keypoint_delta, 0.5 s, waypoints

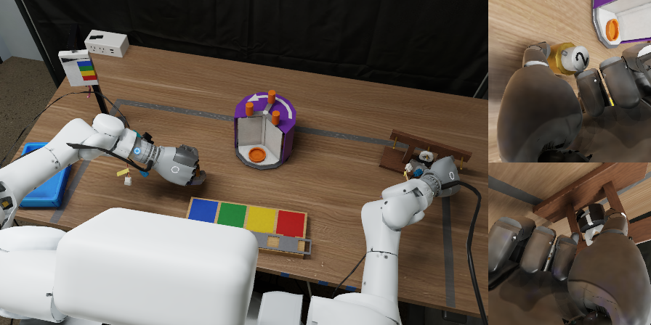R 490 1006 715, -1 72 70, -100 0 -1, 53, tips -26 -125 246, -23 -191 247, -3 -139 141, 17 -141 135, 35 -148 125. L -143 1044 730, 29 65 70, 94 -5 -34, 37, tips -62 142 224, -62 192 226, -30 149 127, -9 151 124, 10 157 116. Camera 1093, 0 81 58, 100 0 0

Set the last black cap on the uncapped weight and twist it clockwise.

R499509510495501501504501500i500500500 L497504501465502512535498487i500500500r500500500
